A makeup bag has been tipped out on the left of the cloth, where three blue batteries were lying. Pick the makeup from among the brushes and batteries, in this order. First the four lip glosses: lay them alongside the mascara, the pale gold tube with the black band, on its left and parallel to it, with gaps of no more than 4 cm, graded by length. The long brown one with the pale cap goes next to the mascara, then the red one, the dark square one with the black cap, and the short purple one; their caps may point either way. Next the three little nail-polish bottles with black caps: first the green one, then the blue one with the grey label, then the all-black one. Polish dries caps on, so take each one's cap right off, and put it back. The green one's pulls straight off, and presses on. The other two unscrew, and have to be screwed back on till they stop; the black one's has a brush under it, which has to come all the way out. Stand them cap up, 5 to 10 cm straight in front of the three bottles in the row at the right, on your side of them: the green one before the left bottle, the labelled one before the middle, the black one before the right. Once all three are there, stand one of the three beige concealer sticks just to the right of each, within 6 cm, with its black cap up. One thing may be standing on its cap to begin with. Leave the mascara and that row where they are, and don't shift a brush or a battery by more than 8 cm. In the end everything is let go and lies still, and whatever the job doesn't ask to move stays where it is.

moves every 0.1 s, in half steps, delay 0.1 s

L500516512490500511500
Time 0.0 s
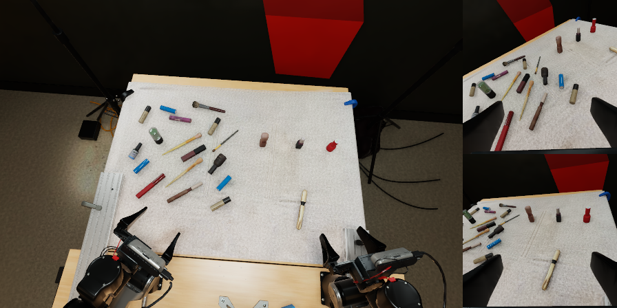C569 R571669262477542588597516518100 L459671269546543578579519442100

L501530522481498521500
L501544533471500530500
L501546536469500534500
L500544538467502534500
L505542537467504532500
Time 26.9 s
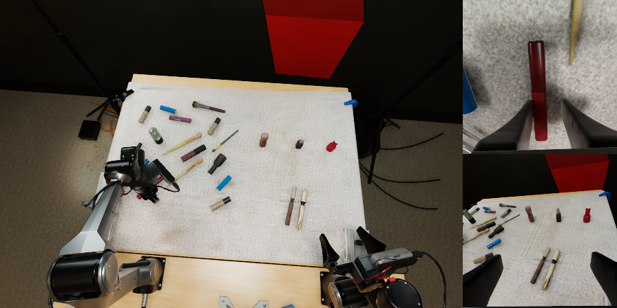C569 R571669262477542588597516518100 L432724300499600500569501427032

L499496524504502501500
L499496524504502501500
L499498522504500501500
L499498518
L500496516
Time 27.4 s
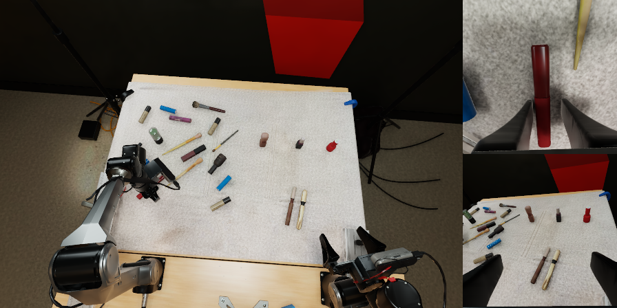C569 R571669262477542588597516518100 L432726301499600498569499428032

L500496514
L500496514
L500496514
L500496514
L500496514
L500496514
L500474514514502500500
L500452514522502501500
L500430516532502503500
L499414522540500504500
L501440522530500502500
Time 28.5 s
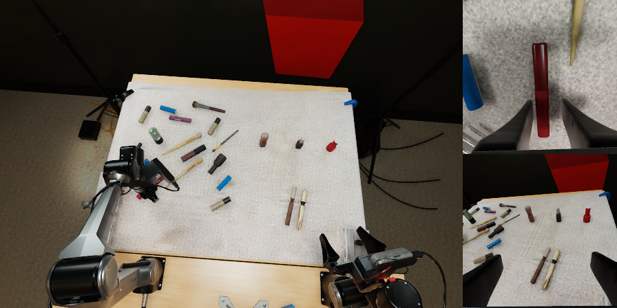C569 R571669262477542588597516518100 L432721301499600505569505428032

L501470520516502500500
L502502516502502500500
L500516512496502499500
L502520514494502499500
L501512518498502500500
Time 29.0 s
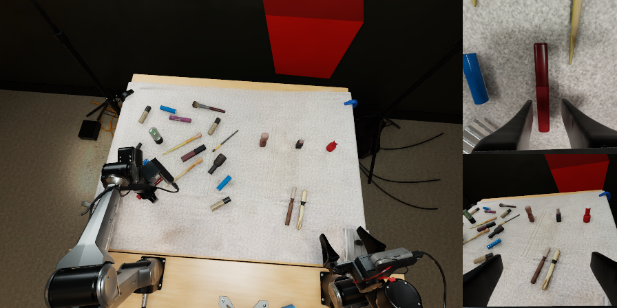C569 R571669262477542588597516518100 L432721300499600505569505428032

L501502522502502500500
L500496524504502501500
L499496524504502501500
L499496524504500501500
L499498522504500501500
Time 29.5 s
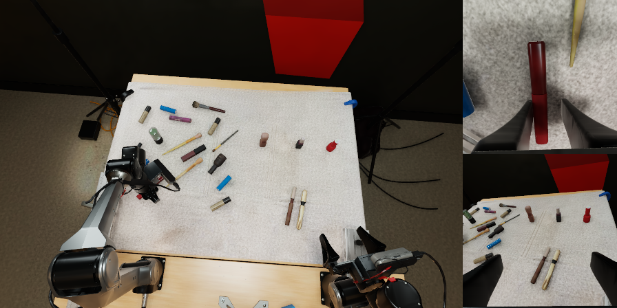C569 R571669262477542588597516518100 L432725300499600499569500428032

L499498522504500501500
L499496520
L500496516
L500496516
L500496516
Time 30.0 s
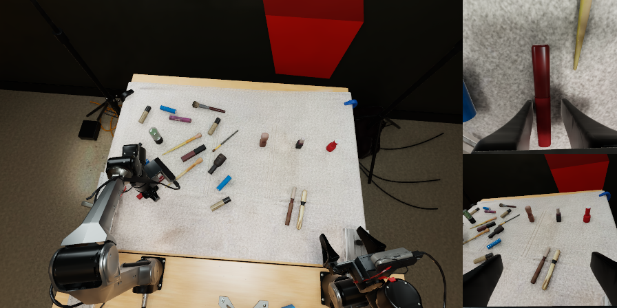C569 R571669262477542588597516518100 L432726301499600498569499428032

L500496514
L500496514
L500496514
L500496516
L500496514506502501468
L500496514506502501468
L502496512504502499482
L503496508504502499486
L503496508504502499486
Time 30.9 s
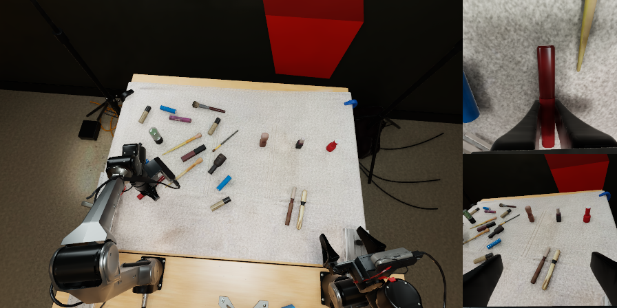C569 R571669262477542588597516518100 L432726302499600498569500428015

L503496508504500499486
L501472508514500500490
L501448508522500501490
L518438505526500500490
L532438501524500500490
L555454494515500496490
L572466490509498495490
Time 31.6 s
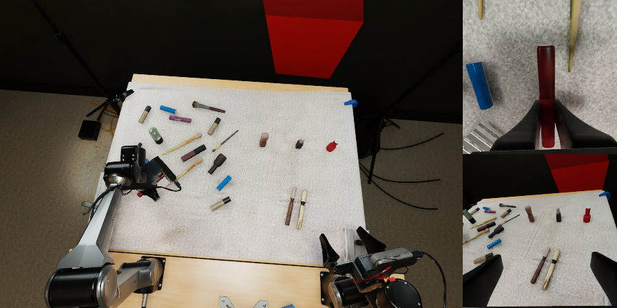C569 R571669262477542588597516518100 L435718303498599510568509427015

L583476486503498494490
L585480482499496494490
L583482482497496495490
L583480484497496495490
L583480488497496495490
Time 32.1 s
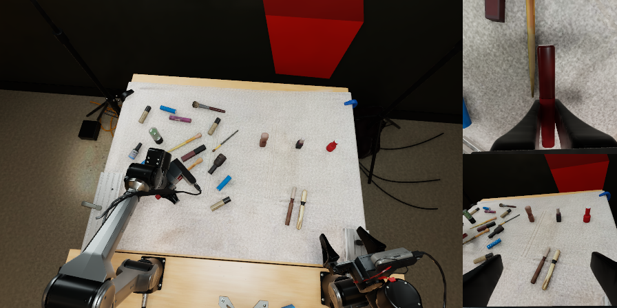C569 R571669262477542588597516518100 L452716300501599510568507427015

L584482490495496495490
L584486490494494497490
L585486488494494497490
L585486488494492497490
L585486488494492499490
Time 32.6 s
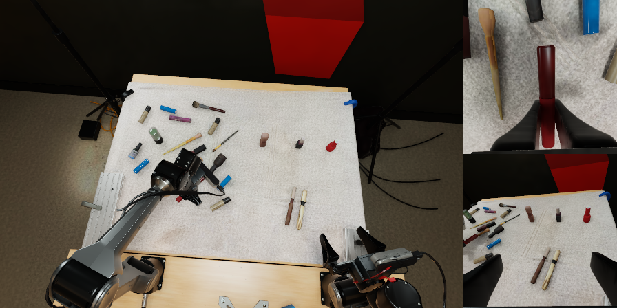C569 R571669262477542588597516518100 L469715298502600506569503427015

L587486488494490499490
L587486488496488499490
L585488488496486499490
L585488488496486499490
L585488488498484500490
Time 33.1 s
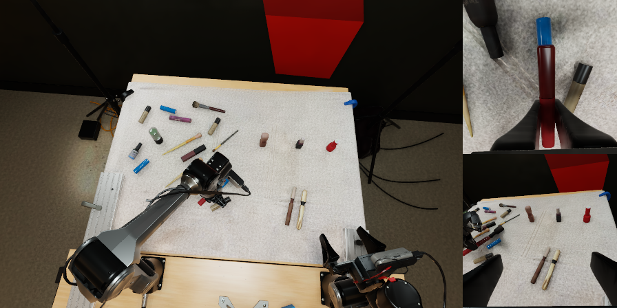C569 R571669262477542588597516518100 L487715295501600502572501431015

L587486488498484498490
L587486488498482498490
L585486488498482498490
L585486488498480498490
L585486488498478498490
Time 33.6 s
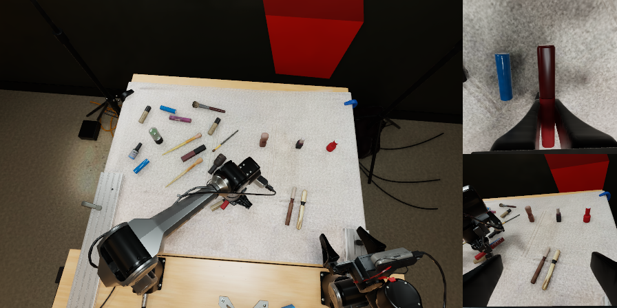C569 R571669262477542588597516518100 L505716293500600501579501438014

L585488488500476498490
L585488488501476496490
L585488488501476496490
L585486488501476494490
L585488488501474494490
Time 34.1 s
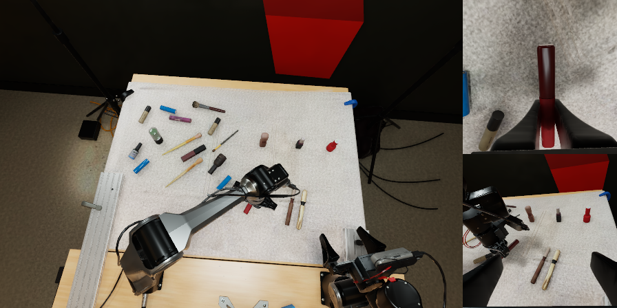C569 R571669262477542588597516518100 L523717290500600500587500450014

L585488488501474494490
L585490488501472494490
L578492489499474494490
L556490492499480494490
L541496494499484496490
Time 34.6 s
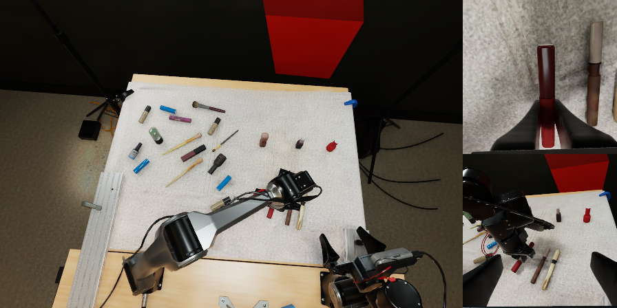C569 R571669262477542588597516518100 L540720288503600501594498465014

L533500497500486498490
L531500496500488500490
L519502497500492502490
L508500499
L502498502500498502490
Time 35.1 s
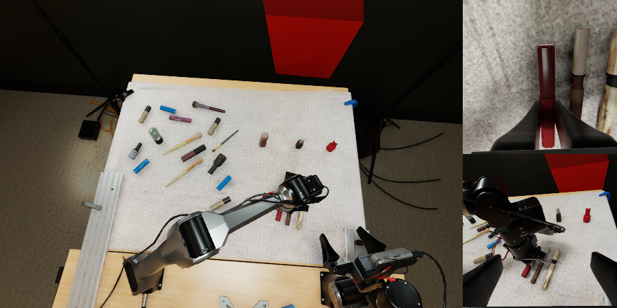C569 R571669262477542588597516518100 L546724286501600500596499472014

L501496504
L503498505500498500490
L502502502
L500508502500498502490
L498506502
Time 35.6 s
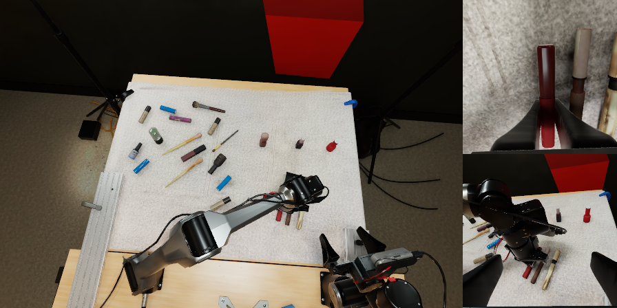C569 R571669262477542588597516518100 L546725287501600500596499472014

L498506502
L498506502
L498506502
L496506501
L496506501
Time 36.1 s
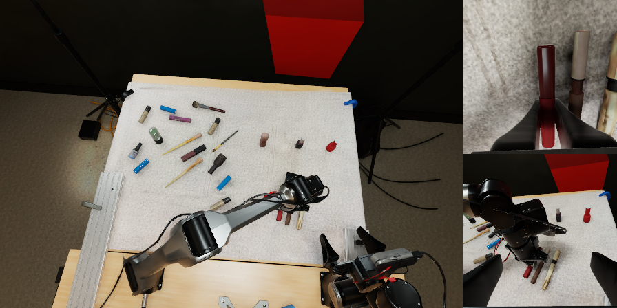C569 R571669262477542588597516518100 L547725287501600500596499472014

L496506501
L496506501
L496504501499498504520
L496504501500500502520
L496504501500500502515
L490506501
L490506501
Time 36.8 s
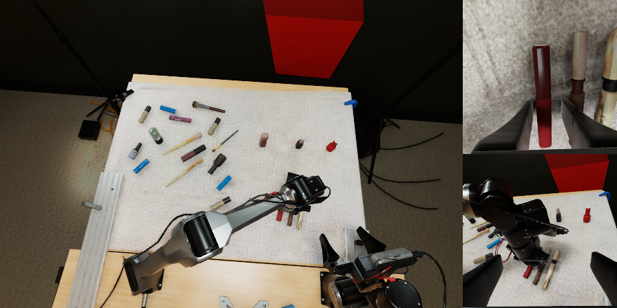C569 R571669262477542588597516518100 L548725286502600500596498472032

L490506503
L490506501
L492480501500498498500
L492456499503500494500
L490438503505500491500
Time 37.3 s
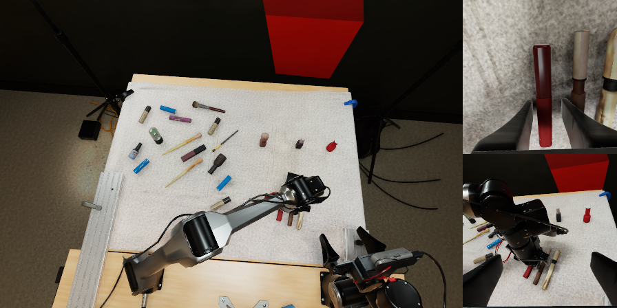C569 R571669262477542588597516518100 L547725286501600500596499472033

L493420507508502487500
L480420523508508487500
L465428535508514489500
L445446545507520493500
L438456550507522495500
